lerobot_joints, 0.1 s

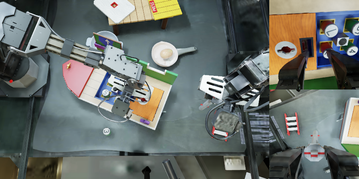R joints 32 -14 19 0 84 -38, -154 -231 218, -1 0 -100, 33 94 -1, 38. L joints -12 28 -6 1 75 97, -84 31 71, 4 10 -99, 36 93 10, 33. Camera -313 20 825, 30 -1 -95, 0 -100 1
{"right_j1.pos": 31.6, "right_j2.pos": -13.7, "right_j3.pos": 18.8, "right_j4.pos": 0.5, "right_j5.pos": 83.7, "right_j6.pos": -38.0, "right_grip.pos": 60, "left_j1.pos": -12.0, "left_j2.pos": 27.9, "left_j3.pos": -6.2, "left_j4.pos": 1.1, "left_j5.pos": 74.6, "left_j6.pos": 97.3, "left_grip.pos": 52}

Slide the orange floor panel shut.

{"right_j1.pos": 31.6, "right_j2.pos": -13.7, "right_j3.pos": 18.8, "right_j4.pos": 0.5, "right_j5.pos": 83.7, "right_j6.pos": -38.0, "right_grip.pos": 42, "left_j1.pos": -12.6, "left_j2.pos": 23.3, "left_j3.pos": 1.5, "left_j4.pos": 0.3, "left_j5.pos": 64.7, "left_j6.pos": 98.6, "left_grip.pos": 43}
